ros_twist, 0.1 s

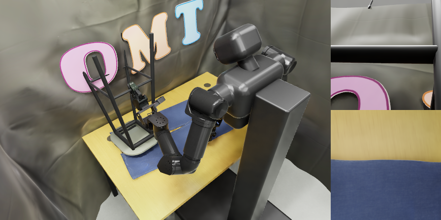R 218 24 25, 7 40 -91, 99 -16 1, 10. L 478 308 476, 66 4 75, 74 5 -67, 14. Camera -491 762 1208, 62 -42 -66, -61 -79 -7

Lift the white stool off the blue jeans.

right_twist: {linear: {x: 0.001, y: 0.004, z: 0.002}, angular: {x: 0.00, y: 0.00, z: 0.00}}
right_gripper: {position: 0.000}
left_twist: {linear: {x: 0.125, y: 0.005, z: 0.066}, angular: {x: 0.01, y: -0.21, z: -0.01}}
left_gripper: {position: 0.000}
